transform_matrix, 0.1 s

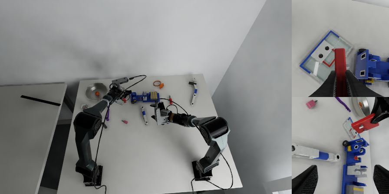R 331 -51 116, 53 71 -46, 60 8 80, 74. L 468 150 116, 58 -3 -81, 16 -98 14, 13. Camera -187 15 1029, 57 -2 -82, -4 -100 -1
right matrix: -0.605 0.596 0.529 0.331 0.697 0.076 0.713 -0.051 0.385 0.800 -0.461 0.116; gripper: 0.074
left matrix: 0.800 0.157 0.580 0.468 0.211 -0.977 -0.026 0.150 0.562 0.143 -0.814 0.116; gripper: 0.013

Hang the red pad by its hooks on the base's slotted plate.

right matrix: -0.606 0.594 0.528 0.331 0.697 0.077 0.713 -0.051 0.383 0.800 -0.461 0.116; gripper: 0.075
left matrix: 0.771 0.030 0.637 0.489 0.043 -0.999 -0.005 0.141 0.636 0.032 -0.771 0.105; gripper: 0.000
